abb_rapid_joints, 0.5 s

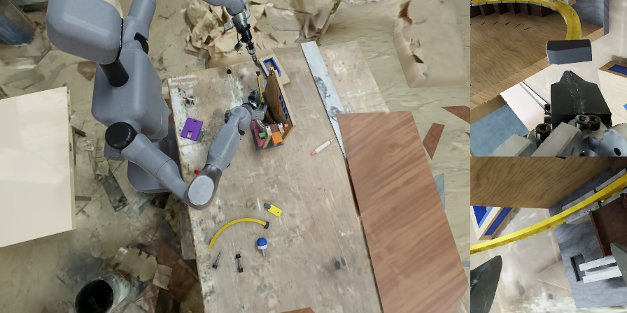R joints -153 -48 112 102 160 -7 31, 548 66 102, 39 66 -64, -4 -69 -73, 80. L joints -64 -29 117 -84 40 -46 -27, 562 244 148, 34 -76 -55, 8 61 -79, 0. Camera 379 -507 1088, 3 26 -96, 100 -8 1
T_ROB_R: MoveAbsJ [-152.9,-47.9,112.3,102.0,159.8,-6.7,30.5], vmax, fine, tool0;
T_ROB_R: g_MoveTo 79.6;
T_ROB_L: MoveAbsJ [-63.8,-29.4,116.9,-83.9,40.5,-45.8,-27.4], vmax, fine, tool0;
T_ROB_L: g_MoveTo 0.0;

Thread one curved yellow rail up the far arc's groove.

T_ROB_R: g_MoveTo 79.9;
T_ROB_L: MoveAbsJ [-63.5,-30.9,119.7,-84.1,39.6,-42.8,-29.7], vmax, fine, tool0;
